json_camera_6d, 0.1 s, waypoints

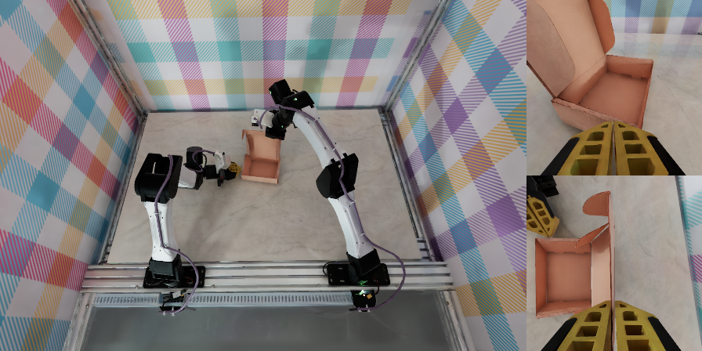R 22 -160 1007, -37 23 90, 14 -94 30, 1. L -99 -22 1080, 95 -8 30, 23 84 -49, 0. Camera 963, -1 -50 -86
{"right": {"position": [0.022, -0.160, 1.007], "rotation": [-0.919, -0.235, -0.317, 0.139, -0.945, 0.297], "gripper": 0.001}, "left": {"position": [-0.099, -0.022, 1.080], "rotation": [0.218, -0.531, -0.818, 0.225, 0.843, -0.488], "gripper": 0.000}}

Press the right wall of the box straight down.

{"right": {"position": [0.021, -0.157, 1.009], "rotation": [-0.922, -0.238, -0.306, 0.141, -0.941, 0.309], "gripper": 0.000}, "left": {"position": [-0.099, -0.022, 1.080], "rotation": [0.220, -0.534, -0.816, 0.221, 0.842, -0.492], "gripper": 0.000}}
